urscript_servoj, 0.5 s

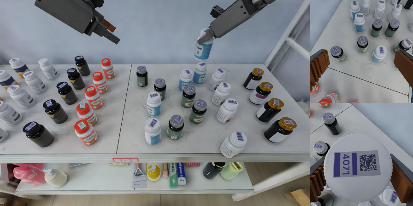R joints 39 81 -26 116 76 -29, 661 -163 236, 43 48 -76, 75 -66 0, 50. L joints -51 77 -44 -134 80 32, 578 115 285, 23 -68 -70, -95 -32 0, 66. Base. Head 0 49. Camera 185 1 453, 66 0 -75, 0 -100 0
servoj([0.6796, 1.4168, -0.4548, 2.0312, 1.3180, -0.5034]) # right
rq_move(66) # right
servoj([-0.8834, 1.3394, -0.7631, -2.3356, 1.3958, 0.5568]) # left
rq_move(9) # left
set_base([0.000, 0.000, 0.0000])
set_head([-0.0008, 0.8528])

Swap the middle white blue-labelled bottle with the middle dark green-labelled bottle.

servoj([0.6672, 1.4073, -0.5520, 2.0090, 1.2694, -0.4304]) # right
rq_move(118) # right
rq_move(8) # left
set_base([0.000, 0.000, -0.0003])
set_head([0.0001, 0.8503])
